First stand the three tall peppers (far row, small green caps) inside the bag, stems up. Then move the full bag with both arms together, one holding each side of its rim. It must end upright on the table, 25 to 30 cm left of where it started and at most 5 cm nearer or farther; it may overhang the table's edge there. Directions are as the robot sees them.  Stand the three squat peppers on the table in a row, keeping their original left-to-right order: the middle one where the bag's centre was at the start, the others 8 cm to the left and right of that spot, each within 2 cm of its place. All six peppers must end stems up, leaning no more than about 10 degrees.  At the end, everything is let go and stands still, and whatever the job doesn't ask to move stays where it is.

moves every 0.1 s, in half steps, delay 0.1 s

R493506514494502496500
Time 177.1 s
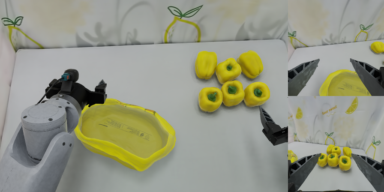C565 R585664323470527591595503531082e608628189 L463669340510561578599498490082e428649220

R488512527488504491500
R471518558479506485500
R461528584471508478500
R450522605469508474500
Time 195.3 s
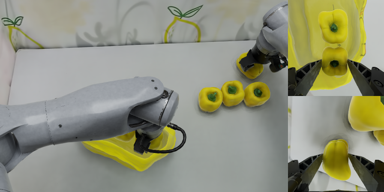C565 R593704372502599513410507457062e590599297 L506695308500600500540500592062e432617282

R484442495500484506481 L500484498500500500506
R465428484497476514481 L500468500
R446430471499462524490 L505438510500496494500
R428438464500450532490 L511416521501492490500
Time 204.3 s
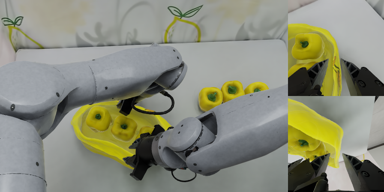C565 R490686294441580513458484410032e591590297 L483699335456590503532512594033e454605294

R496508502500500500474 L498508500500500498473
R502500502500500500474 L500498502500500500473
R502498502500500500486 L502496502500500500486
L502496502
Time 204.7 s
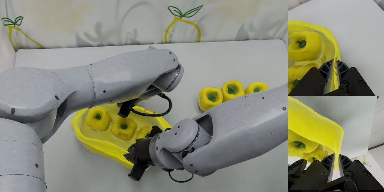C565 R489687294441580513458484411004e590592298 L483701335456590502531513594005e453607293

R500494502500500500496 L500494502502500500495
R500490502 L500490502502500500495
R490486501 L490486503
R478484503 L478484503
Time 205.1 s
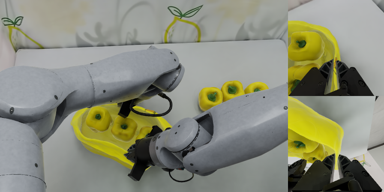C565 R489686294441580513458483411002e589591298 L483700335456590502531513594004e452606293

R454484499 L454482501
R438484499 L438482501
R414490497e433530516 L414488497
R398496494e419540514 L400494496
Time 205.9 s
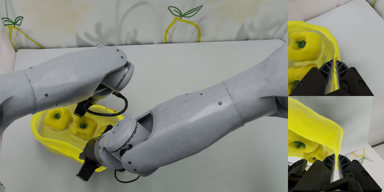C565 R461683294441580513458484411002e567598302 L454697334456590503532512594004e430601286

R384498490 L386496494e435498448
R384498492e403536473 L388496494e441500447
R390502488e410538465 L394502490
R396502488 L400504490
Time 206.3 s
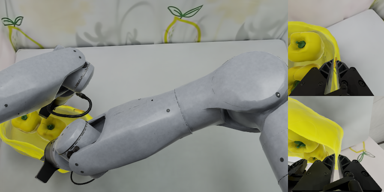C565 R436683293442580513458484411002e545604298 L429697333456590503532512594004e417600275

R414506491 L418506493
R430508492 L434508494
R456512496e463528472 L460512498
R474512495e481530479 L478514497
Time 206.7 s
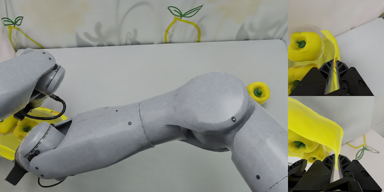C565 R422684292441580513458484411002e532608292 L415698332456590503532512594004e412599270

R488510495 L492512500
R494508498 L498508500
R498504500
hold
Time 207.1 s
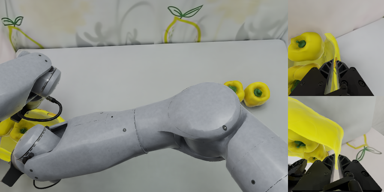C565 R418686291441580513458484411002e530611289 L412701331456590502531513594004e411600269

hold
hold
R498500500502500500525 L502498502500500498523
R498500500500500500525 L502498502500500498523
R510486497500500500517 L504482502500500500516
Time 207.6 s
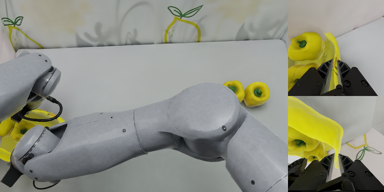C565 R418686291441580513458484410016e530612289 L412701331457590503531512594016e411600269

R522474497 L510466505
R548454503500500498500e553498527 L505432520
R570444508502500496500e570494536 L496408536
R593458523500498492540 L479398557
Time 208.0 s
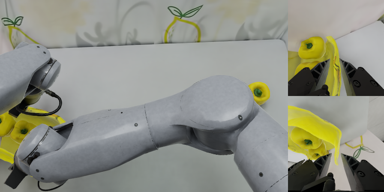C565 R425680290442581513459485410025e536610293 L413692333456590502531514594025e411597269

R608476536501494488540 L466400564
R621492557503496484540 L469424552
R625502561503496482523 L480448537
R627508563501494482511 L489476515
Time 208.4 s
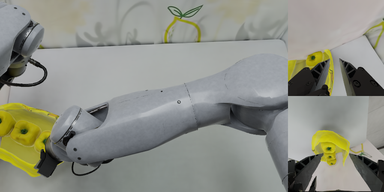C565 R446676295449586510462488408075e553605299 L408675343456590502531513594025e412591271

R629510561501494482500e594472509 L496490506
R631508563503496482500e592468505
R629508561501496482500
R629508563501494482500
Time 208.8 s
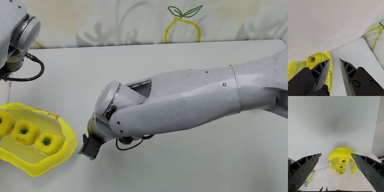C565 R471679305460591507466493406081e571599301 L407673345456590503531512594025e412590272

R627508561501494482500
R629508559501496482500e561440489
R629508559501496482500e553432487
R631504565503494480500
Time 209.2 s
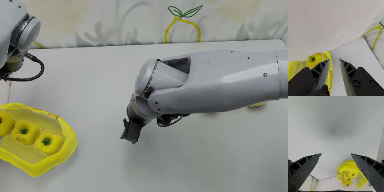C565 R496681315471596504471495404081e585591299 L407673345457590503531512594025e412590272

R629504563501494480500
R627504561501496482500
R629506561501496482500e521442485
R627506559499494482500e509442486
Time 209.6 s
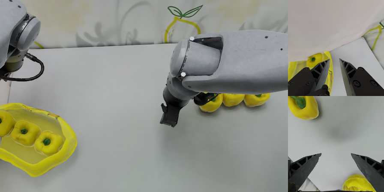C565 R521683326483599502477498403081e593581296 L407673345457590503531512594025e412590272

R629502563501492480500
R619502559501494484500
R611504552499496484500
R582502539501498488500
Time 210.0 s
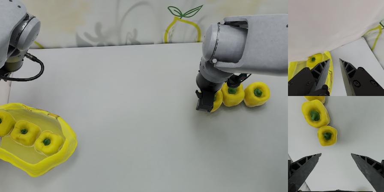C565 R545685336495600500483499401081e594574294 L407673345457590503531512594025e412590272

R553500527502498492500
R523498513
R510498509 Le502490502
R502498504 Le502490502
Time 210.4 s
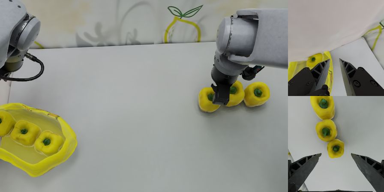C565 R554685340500600500484500401081e594573294 L407673345457590502531512594025e412590272

hold
hold
hold
hold
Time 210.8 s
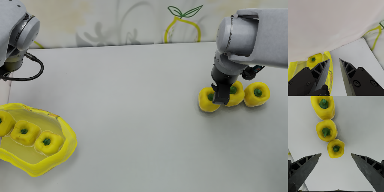C565 R554685340500600500484500401081e594572294 L407673345456590503531512594025e413589272

hold
hold
hold
R500512500
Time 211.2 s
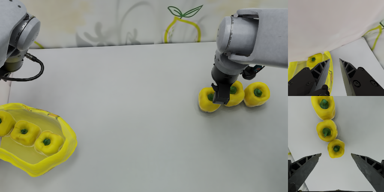C565 R555685341500600500484500401081e594573294 L407673345457590502531513594025e413589272

R500524500
R500548496
R498562496
R498564492
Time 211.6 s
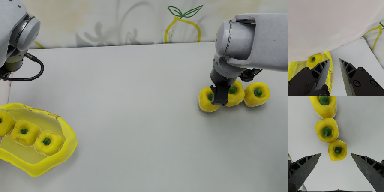C565 R555691342500600501484501401081e593576295 L407673345457590502531512594025e413589272

R496556492
R496538494
R496526496
R496510498498500502462
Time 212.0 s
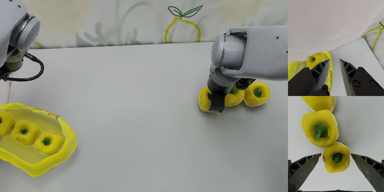C565 R555700341500600501484501401081e591582297 L407673345457590502531512594025e413589272

R496502498498500500462
R496482498500500500475
R492466498500500500479
R466452490500502502480
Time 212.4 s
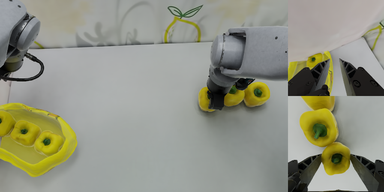C565 R555699341501600500485500401064e591582297 L407673345457590502531512594025e413589272

R439448483500500502480
R399466470
R374488463
R358502452
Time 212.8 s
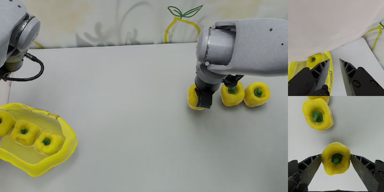C565 R541691337500600501483501401063e587578298 L407673345457590502531512594025e413589272

R359506448e409514523
R357508450e397512518
R360506454
R356506452
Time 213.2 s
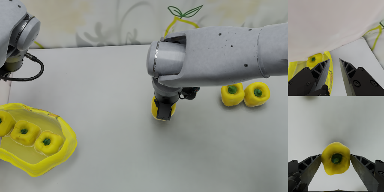C565 R514692329500600500483500401063e570581301 L407673345457590502531512594025e413589272

R357506448
R357508448e375518485
R355508448e367512473
R372512459
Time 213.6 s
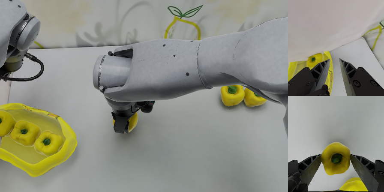C565 R486693320499600499483499401063e550587300 L407673345457590502531512594025e413589272

R386520460
R426534468
R455540475e444528471
R483534487e465514480
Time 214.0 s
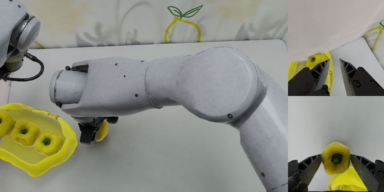C565 R468697315499600500484500401063e532593294 L407673345457590502531512594025e413589272

R494520494
R498510496
R498504496
R498502496
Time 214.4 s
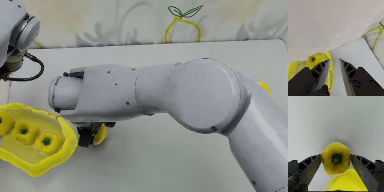C565 R466701314500600500485500401063e529594292 L407673345457590502531512594025e413589272

R500502496
R500502496
R500502496
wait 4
R500500500500500500514
R500500500500500500514
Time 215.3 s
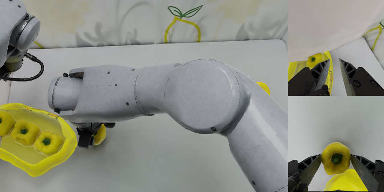C565 R466701314500600500485500401064e529594292 L407673345457590502531512594025e413589272

R502482500500500500511
R502466500
R521446511
R543436518
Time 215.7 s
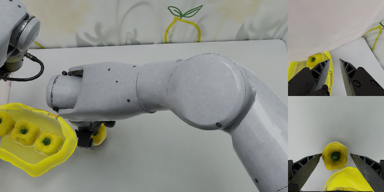C565 R467698313500600499485499401076e529592293 L407673345457590502531512594025e413589272

R580446534502496500505e555416521
R604460542502494500505e565416518
R629472551502494496500
R631476549502496498500
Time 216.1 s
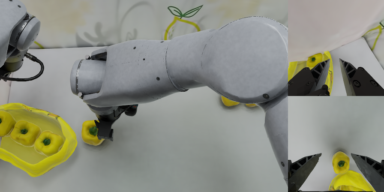C565 R483688318500600499489499401080e542577297 L407673345457590502531512594025e413589272

R634480545502496500500
R632480543500496500500e576444498
R632480543500496500500e571450492
R632478547502496498500
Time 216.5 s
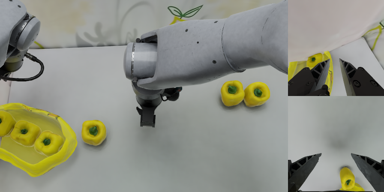C565 R509685326500600499494499400080e558567298 L407673345457590502531512594025e413589272

R632480543500496500500
R630480543500496500500
R630480543502498500500
R630480543502496500500
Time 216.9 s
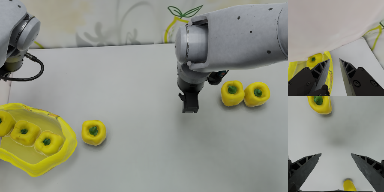C565 R535682334500600499499499400080e572561296 L407673345457590502531512594025e413589272

R630484541500496500500
R628488543502498500500e565500484
R614504538502498500500e557514491
R602520532500498500500
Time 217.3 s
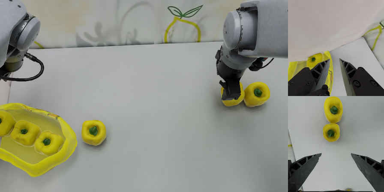C565 R559680342500600500504500400080e583560293 L407673345457590502531512594025e413589272

R571530520
R547530513
R520518505
R510506503
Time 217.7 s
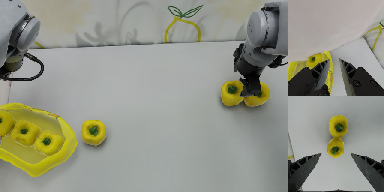C565 R571684346500600500505500400081e588564294 L407673345457590502531512594025e413589272

hold
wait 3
R500510500
R498522500
R496544498
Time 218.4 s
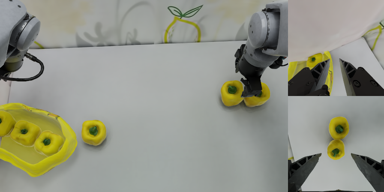C565 R573686346500600500505500400081e588566294 L407673345457590502531512594025e413589272

R492560500
R494562496
R496554496
R498538498
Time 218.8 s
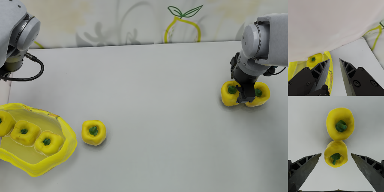C565 R572697346500600500505500400081e587572297 L407673345457590502531512594025e413589272

R496526498
R496510500500500500463
R496500500500498500463
R494478502502500500476
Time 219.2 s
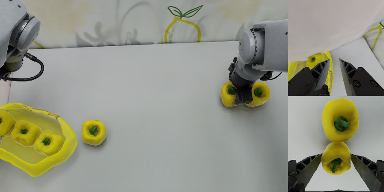C565 R572701345500600499505499400066e586576298 L407673345457590502531512594025e413589272

R494462502502500500480
R468450494502500502480
R445448483500500500480
R406466469
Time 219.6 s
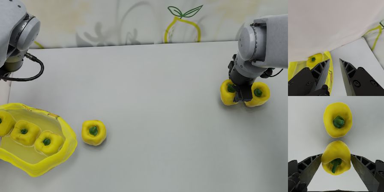C565 R569695344500600499504499400064e585571297 L407673345457590502531512594025e413589272

R378484461
R365498450
R365500450
R365504446e449516513
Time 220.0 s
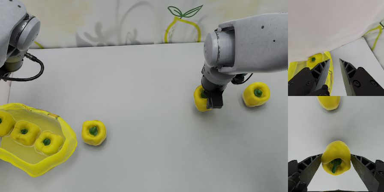C565 R549691338501600500504500400064e579567297 L407673345457590502531512594025e413589272

R363504446e445522513
R361506444
R363506446
R363506446
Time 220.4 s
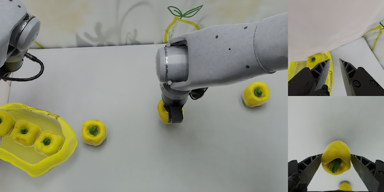C565 R519692327501600500504500400064e566571300 L407673345457590502531512594025e413589272

R363506446
R377514449
R392522456
R430532470e435528488
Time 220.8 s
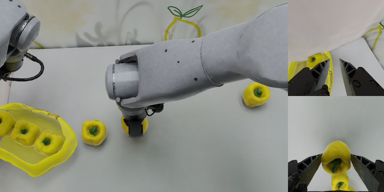C565 R494694318501600500504500400064e550578300 L407673345457590502531512594025e413589272

R457538480e451526489
R486532493
R494522494
R500510500
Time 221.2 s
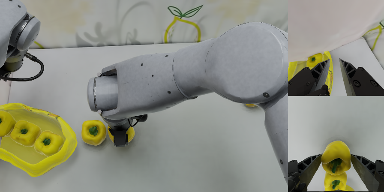C565 R486700314500600500505500400064e542583298 L407673345457590502531512594025e413589272

hold
hold
hold
hold
R500500500500500500514
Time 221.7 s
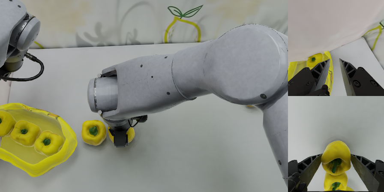C565 R487701314500600500505500400064e542584298 L407673345457590502531512594025e413589272

R500500500500500500514
R502482500500500500511
R502464500
R526446509
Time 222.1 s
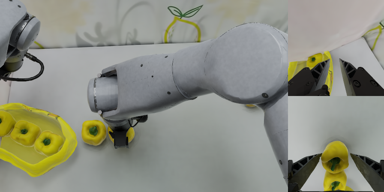C565 R487699314501600499505499400077e543582298 L407673345457590502531512594025e413589272

R549438517500498502500
R590452533502496502500e560428499
R618470543502494500500e570438498
R640484548502494496500
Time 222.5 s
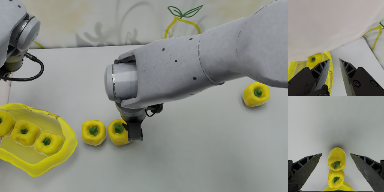C565 R495690316499600499508499400077e550572299 L407673345457590502531512594025e413589272

R638488546500496500500
R640490542500496500500
R640490544500496500500
R638490542500496500500
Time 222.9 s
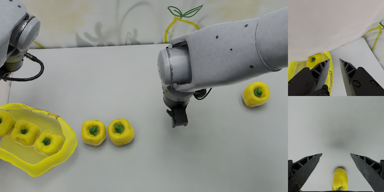C565 R526688326500600499515499401077e567564298 L407673345457590502531512594025e413589272

R638490544502498500500
R636492542502498500500
R638492542500496500500e573498482
R638492544500496500500e569504482
